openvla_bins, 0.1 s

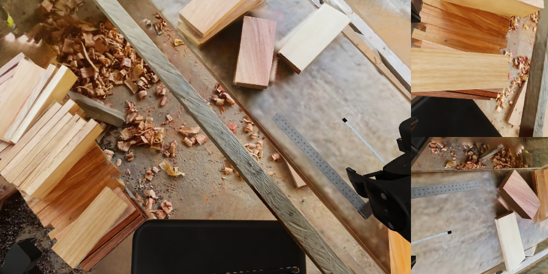R 307 35 724, -28 -31 91, 87 -47 11, 105. L -343 272 883, 32 -19 93, 77 63 -14, 105. Camera 1119, 0 -22 -98

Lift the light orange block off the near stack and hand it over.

128 128 128 128 128 128 255 129 128 129 128 128 128 255
